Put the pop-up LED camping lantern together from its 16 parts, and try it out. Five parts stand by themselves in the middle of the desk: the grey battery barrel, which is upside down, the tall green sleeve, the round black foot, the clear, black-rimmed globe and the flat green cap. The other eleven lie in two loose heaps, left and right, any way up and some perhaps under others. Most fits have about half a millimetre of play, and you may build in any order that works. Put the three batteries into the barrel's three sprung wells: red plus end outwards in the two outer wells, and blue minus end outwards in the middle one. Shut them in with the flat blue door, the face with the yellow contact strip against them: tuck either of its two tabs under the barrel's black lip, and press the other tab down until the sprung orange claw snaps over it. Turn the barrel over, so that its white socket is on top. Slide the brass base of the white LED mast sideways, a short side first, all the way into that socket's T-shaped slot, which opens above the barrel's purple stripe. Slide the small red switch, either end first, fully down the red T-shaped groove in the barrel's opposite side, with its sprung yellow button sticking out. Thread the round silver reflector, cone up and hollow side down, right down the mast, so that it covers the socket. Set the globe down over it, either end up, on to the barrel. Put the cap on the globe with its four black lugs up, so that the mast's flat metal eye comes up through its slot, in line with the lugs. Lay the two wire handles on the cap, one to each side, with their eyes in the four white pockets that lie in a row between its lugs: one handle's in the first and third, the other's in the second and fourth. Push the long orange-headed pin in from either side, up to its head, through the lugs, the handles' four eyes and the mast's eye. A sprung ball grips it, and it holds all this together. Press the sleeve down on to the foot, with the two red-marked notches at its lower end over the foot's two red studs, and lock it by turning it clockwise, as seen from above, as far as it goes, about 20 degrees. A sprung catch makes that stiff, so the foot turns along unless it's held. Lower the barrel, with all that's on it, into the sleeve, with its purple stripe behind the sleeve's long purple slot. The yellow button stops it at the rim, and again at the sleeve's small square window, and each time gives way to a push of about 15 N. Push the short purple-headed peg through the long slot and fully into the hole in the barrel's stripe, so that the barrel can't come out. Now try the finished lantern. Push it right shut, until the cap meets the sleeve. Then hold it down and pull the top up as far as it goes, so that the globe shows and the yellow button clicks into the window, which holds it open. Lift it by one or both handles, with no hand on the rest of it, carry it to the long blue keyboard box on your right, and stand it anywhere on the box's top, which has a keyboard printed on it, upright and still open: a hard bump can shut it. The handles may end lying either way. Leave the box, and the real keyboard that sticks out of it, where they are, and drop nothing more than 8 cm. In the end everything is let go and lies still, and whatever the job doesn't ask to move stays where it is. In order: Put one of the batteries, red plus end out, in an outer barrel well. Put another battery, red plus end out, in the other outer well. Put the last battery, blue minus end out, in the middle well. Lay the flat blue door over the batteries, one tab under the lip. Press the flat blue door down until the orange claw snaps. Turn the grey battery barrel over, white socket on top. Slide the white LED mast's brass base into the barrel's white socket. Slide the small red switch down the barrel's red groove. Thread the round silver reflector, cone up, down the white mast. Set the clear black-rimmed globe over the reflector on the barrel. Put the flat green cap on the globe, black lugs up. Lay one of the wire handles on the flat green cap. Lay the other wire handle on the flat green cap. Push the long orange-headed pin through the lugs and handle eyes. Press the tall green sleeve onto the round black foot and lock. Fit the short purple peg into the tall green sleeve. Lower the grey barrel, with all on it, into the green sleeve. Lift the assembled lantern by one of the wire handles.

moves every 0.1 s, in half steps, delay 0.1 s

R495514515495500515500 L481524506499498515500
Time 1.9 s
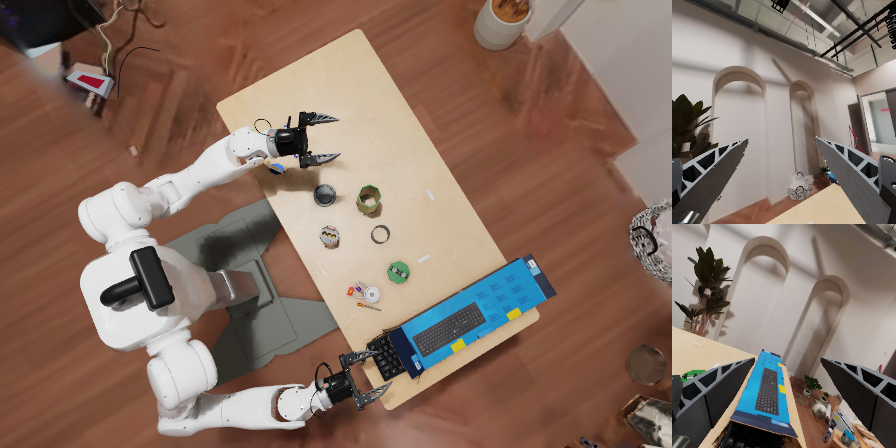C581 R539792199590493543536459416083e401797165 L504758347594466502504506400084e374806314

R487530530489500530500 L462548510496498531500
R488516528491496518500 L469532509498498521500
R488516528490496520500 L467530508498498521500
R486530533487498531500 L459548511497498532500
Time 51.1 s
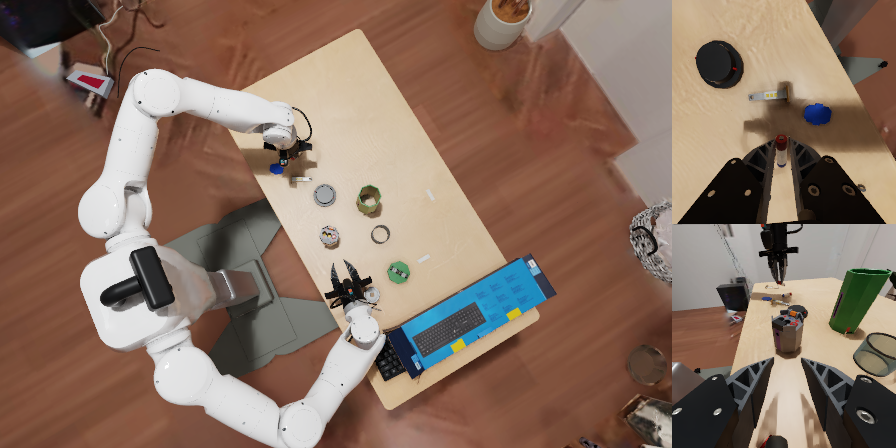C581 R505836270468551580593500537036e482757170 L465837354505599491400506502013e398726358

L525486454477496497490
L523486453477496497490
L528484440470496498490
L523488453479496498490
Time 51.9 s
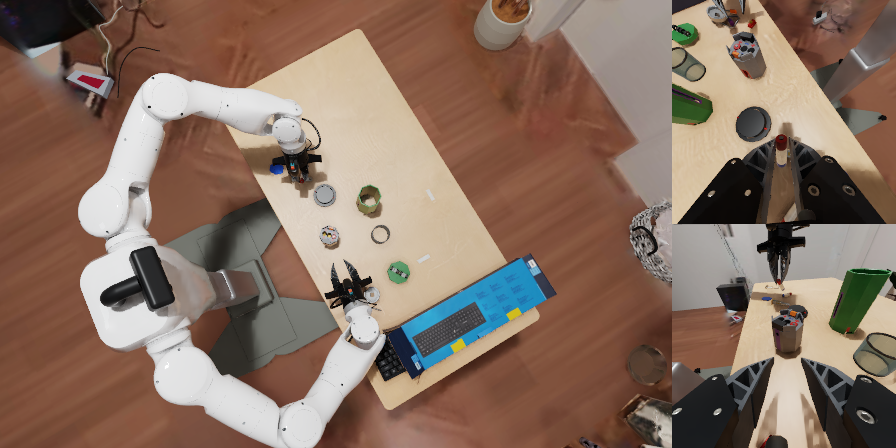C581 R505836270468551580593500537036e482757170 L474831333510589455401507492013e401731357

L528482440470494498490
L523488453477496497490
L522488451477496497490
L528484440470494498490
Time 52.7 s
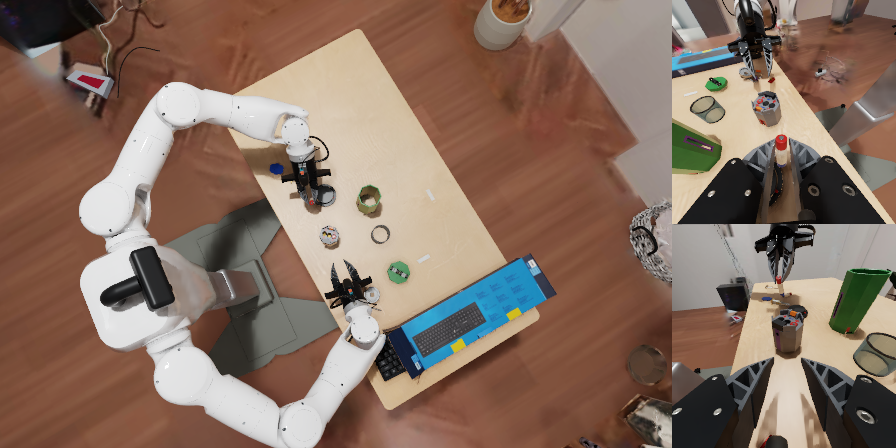C581 R505836270468551580593500537036e482757170 L483825313517566427402505483013e405741356

L521488450479496498490e507536495
L529480438470494498490e510544489
L521488450474496498490
L517492457479498498490
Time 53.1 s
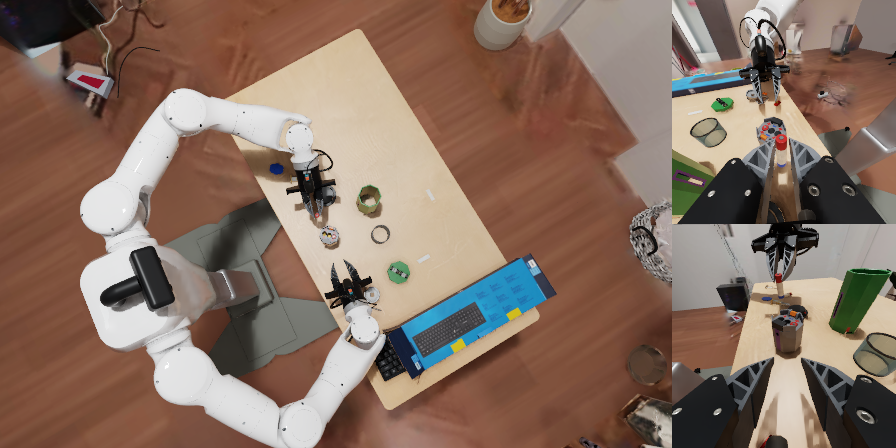C581 R505836270468551580593500537036e482757170 L488822303520552417402503478013e407747354

L521486457479496498490
L518488455479496498490
L515490465483498498490
L511506479489498499490
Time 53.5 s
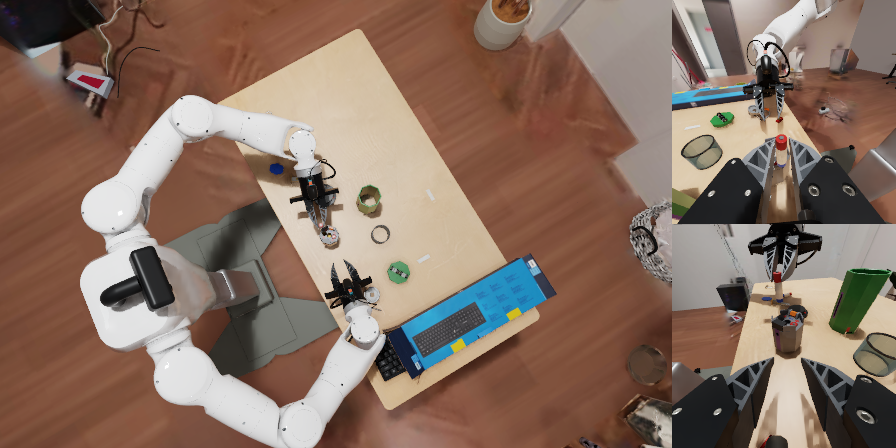C581 R505836270468551580593500537036e482757170 L491820295523540411403501476013e409752352

L507514486494500499490
L504516488
L505512489496500500490
L504510491
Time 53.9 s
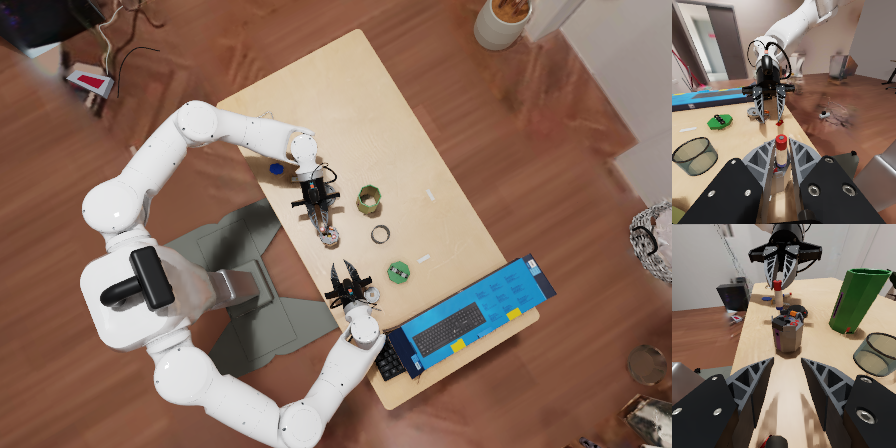C581 R505836270468551580593500537035e482757170 L492822293523536410403500475013e411755351

L504512491496498500490
L504512491
L504508493
L504502496
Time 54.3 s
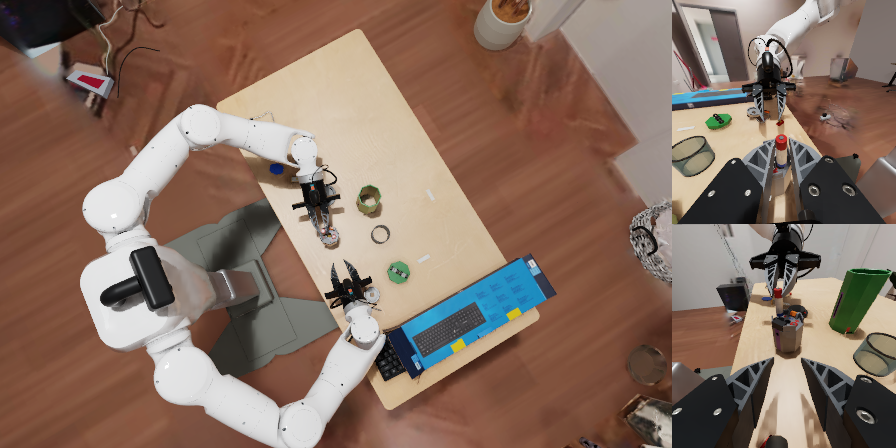C581 R505836270468551580593500537035e482757170 L493825292524534409403500475013e412758349

L504498496
L502496496
L502496496
L504496497
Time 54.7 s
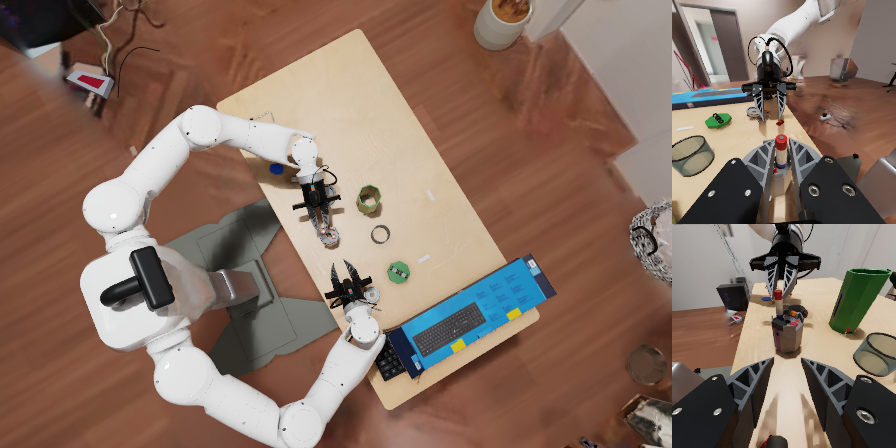C581 R505836270468551580593500537035e482757170 L493825291524534409403500475013e412758349

hold
hold
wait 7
L500504500498502499490
L499506502498504499490
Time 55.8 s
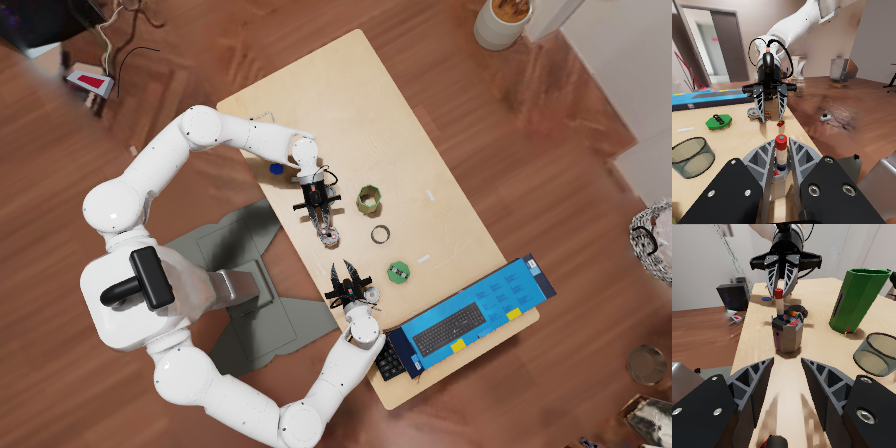C581 R505836270468551580593500537035e482757170 L493825291524533409403500475013e412758349

L497508501
L500508500
L500506500
L500504500
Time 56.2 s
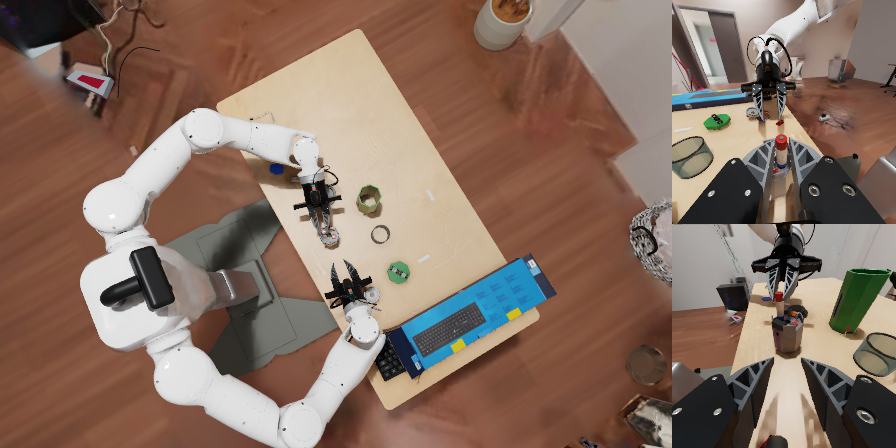C581 R505836270468551580593500537035e482757170 L493826291523533408403500476013e413759348

L500502500
L498502499
L498504499
L498504499
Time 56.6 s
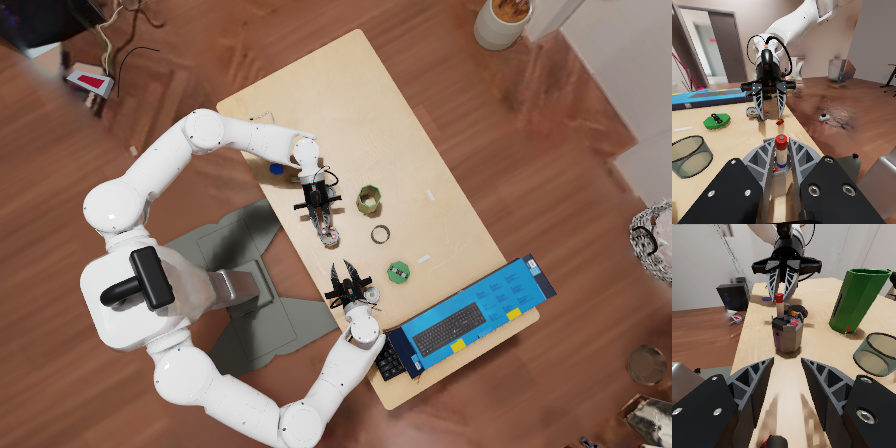C581 R505836270468551580593500537035e482757170 L493827291523533408403500476013e414760348

L500506500
L500508500
L498506499
hold
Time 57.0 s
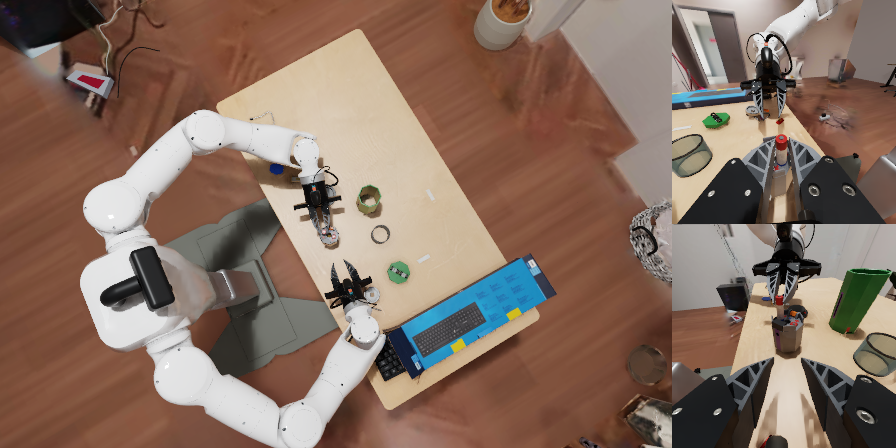C581 R505836270468551580593500537035e482757170 L493828291523533408403500476013e414760347

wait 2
L500506500
L500512500
L500516500
L500516500
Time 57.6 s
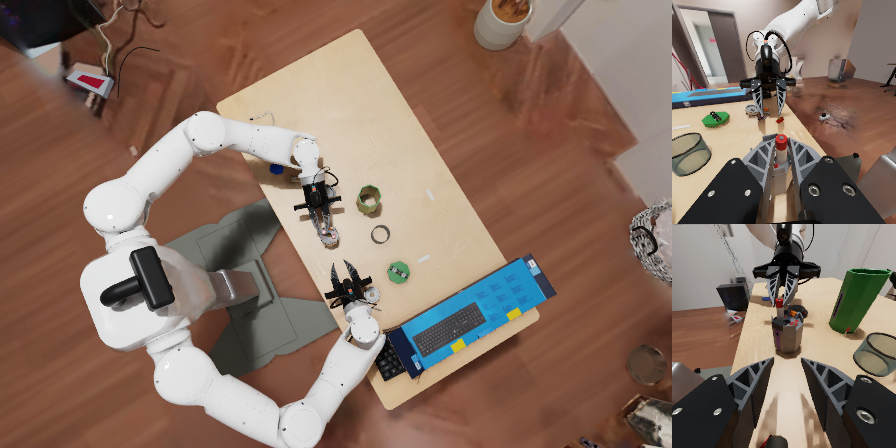C581 R505836270468551580593500537035e482757170 L493829291523533408403500476013e414761346

L500516500
L500514500
L500508500
hold
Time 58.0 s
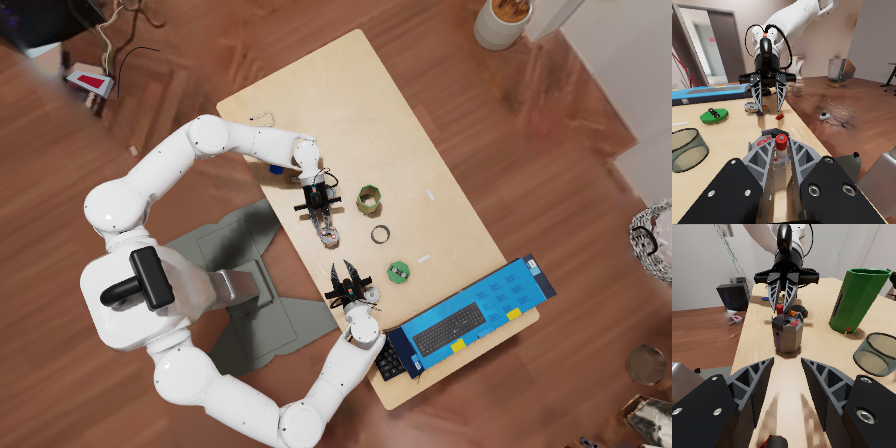C581 R505836270468551580593500537035e482757170 L493832291523533408403500476013e415763345

hold
hold
L500500500500500500517
L500500500500500500517
L500500500500500500514
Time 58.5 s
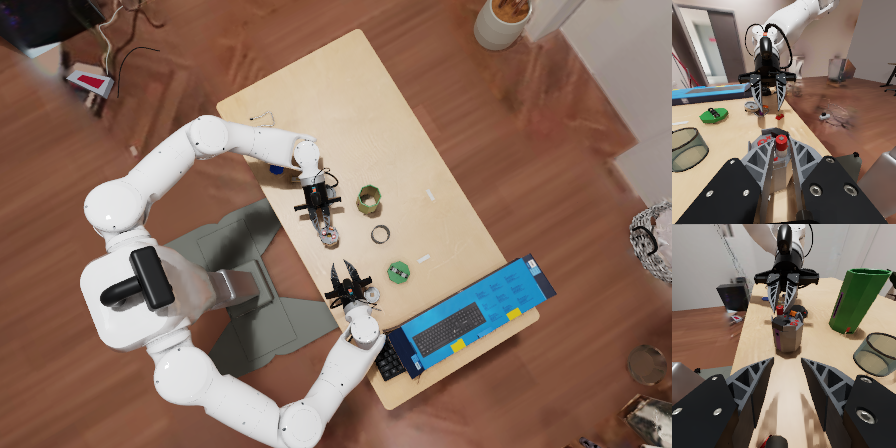C581 R505836270468551580593500537035e482757170 L493832291523533408403500476021e415763345

hold
L498472504504502500500
L496444509507502499500
L491458531519508494500
